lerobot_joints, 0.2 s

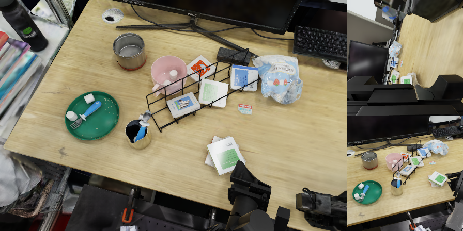R joints -43 89 22 45 -28 60, 330 -156 69, 92 -22 -33, -38 -24 -89, 58. Camera 151 -7 753, 40 11 -91, 26 -97 0
{"j1.pos": -43.5, "j2.pos": 88.7, "j3.pos": 21.6, "j4.pos": 45.1, "j5.pos": -28.4, "j6.pos": 60.2, "grip.pos": 78}

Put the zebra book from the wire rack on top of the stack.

{"j1.pos": -40.4, "j2.pos": 81.2, "j3.pos": 25.5, "j4.pos": 30.9, "j5.pos": -28.1, "j6.pos": 57.5, "grip.pos": 79}
